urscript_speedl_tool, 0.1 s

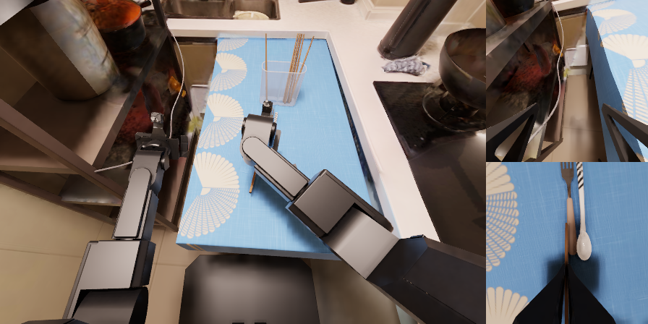R 58 504 350, 12 93 35, 97 -3 -25, 4. L -248 513 391, -9 52 85, 99 14 2, 99. Base. Camera 540, 0 86 50, 100 0 0

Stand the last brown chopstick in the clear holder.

speedl(in_tool([0.192, 0.001, -0.181, 0.10, 0.84, -0.15]), a=5) # right
rq_move(255) # right
speedl(in_tool([0.000, 0.000, 0.000, 0.00, 0.00, 0.00]), a=5) # left
rq_move(2) # left
set_base([0.000, 0.000, 0.00])
